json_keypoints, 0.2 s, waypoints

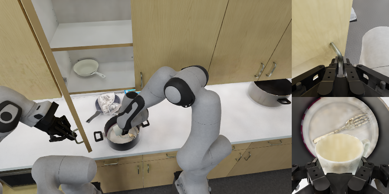R 369 77 119, 4 27 -96, -96 -26 -11, 72. L 123 272 447, -12 -63 -77, -98 18 0, 8. Camera -373 10 1149, 70 -9 -71, -13 -99 0
{"right": {"points": [364.5, 45.0, 234.6, 412.7, 88.8, 123.9, 324.9, 64.9, 114.1]}, "left": {"points": [137.4, 347.7, 539.3, 109.3, 275.0, 447.0, 136.9, 269.8, 447.0]}}

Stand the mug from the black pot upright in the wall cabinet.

{"right": {"points": [357.6, 40.2, 252.5, 385.9, 78.3, 139.3, 336.3, 65.5, 134.3]}, "left": {"points": [137.3, 347.7, 539.3, 113.1, 274.3, 447.0, 132.9, 270.5, 447.0]}}
